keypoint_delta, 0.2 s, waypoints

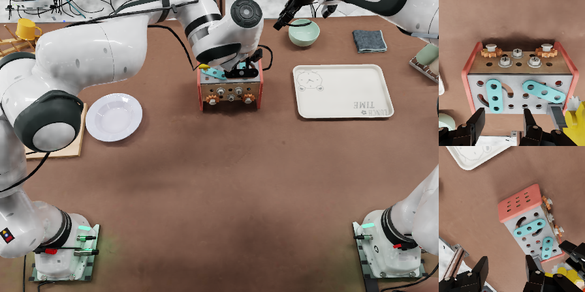R 178 687 776, -36 92 16, -42 -1 -91, 52. L 45 779 689, -2 91 41, -100 -1 -2, 52. Camera 1049, -2 90 44, 100 2 0

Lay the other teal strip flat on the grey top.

R500500500502500504498500496 L501499501495500500504500501
